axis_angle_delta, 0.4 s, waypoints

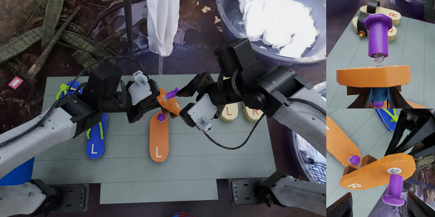R 249 -79 351, 11 63 -76, 59 58 56, 55. L 267 4 298, 17 -83 -54, -96 -26 10, 17. Camera 55 3 883, 31 -3 -95, -3 -100 2

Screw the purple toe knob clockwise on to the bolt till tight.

right position: -3.4 -4.2 -0.8; rotation: 0.74 0.64 0.20 10.1; gripper: 5.5
left position: -4.6 -3.0 -5.0; rotation: -0.01 -0.71 -0.70 7.3; gripper: 0.0
